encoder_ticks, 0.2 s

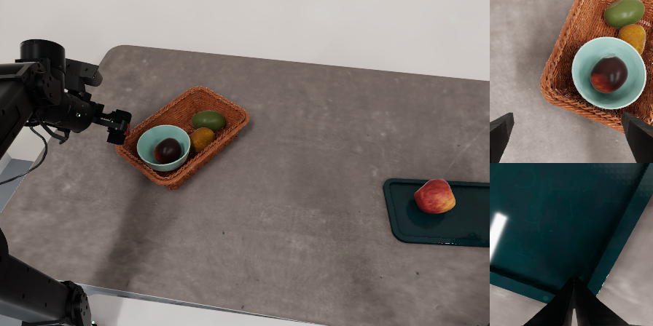R joints -34 118 81 -53 -5 -61, 317 -510 15, 4 6 -100, 45 -89 -4, 0. L joints 13 79 66 -44 14 20, 350 340 185, 55 -11 -83, -20 -98 1, 87. Camera -135 -2 722, 62 8 -78, 13 -99 0
1661,3385,2972,1449,1992,1352,0,2192,2948,2804,1546,2210,2277,87

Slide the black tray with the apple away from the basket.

1642,3392,2984,1447,2009,1345,0,2192,2948,2804,1546,2210,2277,88
